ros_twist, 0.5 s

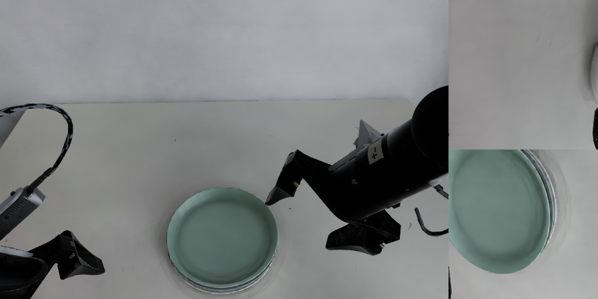R 242 -93 157, 18 43 -88, -36 -81 -47, 93. L 181 212 81, 25 -41 -88, 45 -75 48, 93. Camera 17 -1 509, 70 2 -71, 2 -100 -1

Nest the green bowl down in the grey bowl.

right_twist: {linear: {x: 0.000, y: 0.001, z: -0.002}, angular: {x: 0.00, y: 0.00, z: 0.00}}
right_gripper: {position: 0.094}
left_twist: {linear: {x: 0.000, y: 0.000, z: 0.000}, angular: {x: 0.00, y: 0.00, z: 0.00}}
left_gripper: {position: 0.094}
